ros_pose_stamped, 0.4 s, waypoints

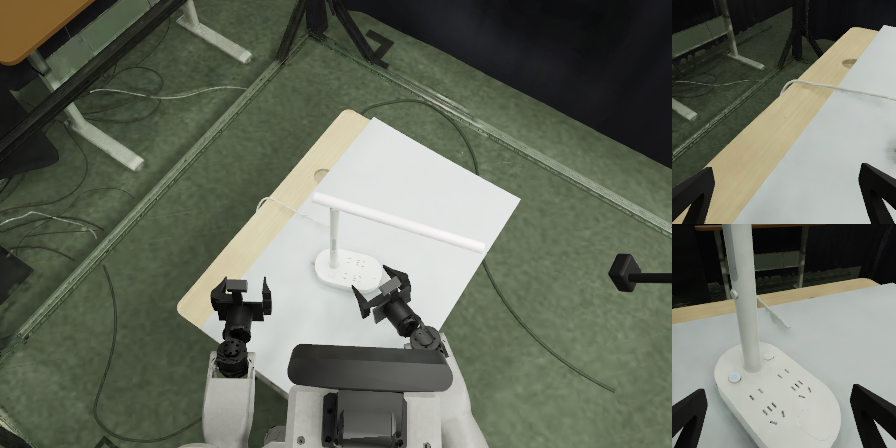R 476 -39 122, 79 57 -24, 59 -81 1, 89. L 454 258 135, 93 3 -36, 2 -100 -2, 89. Camera 27 35 1374, 43 1 -90, 4 -100 1
right_pose: {position: {x: 0.4762, y: -0.0392, z: 0.1222}, orientation: {x: -0.747, y: -0.245, z: -0.588, w: 0.188}}
right_gripper: {position: 0.0891}
left_pose: {position: {x: 0.4535, y: 0.2583, z: 0.1346}, orientation: {x: -0.824, y: -0.003, z: -0.566, w: 0.016}}
left_gripper: {position: 0.0892}

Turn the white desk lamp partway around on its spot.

right_pose: {position: {x: 0.4867, y: -0.0012, z: 0.1165}, orientation: {x: -0.751, y: -0.241, z: -0.586, w: 0.187}}
